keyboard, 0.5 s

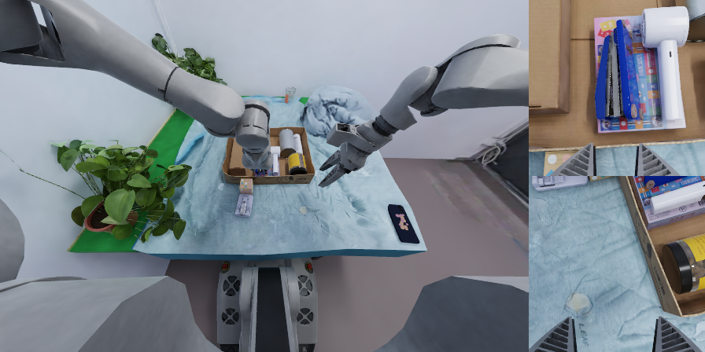R 226 463 341, -29 95 7, 26 1 97, 69. L -17 505 406, 1 93 38, 100 1 -5, 35. Base. Head 0 54. Camera 647, 1 81 59, 100 -1 0

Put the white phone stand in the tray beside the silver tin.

L> a64 f24 s96 i7 e2 l1
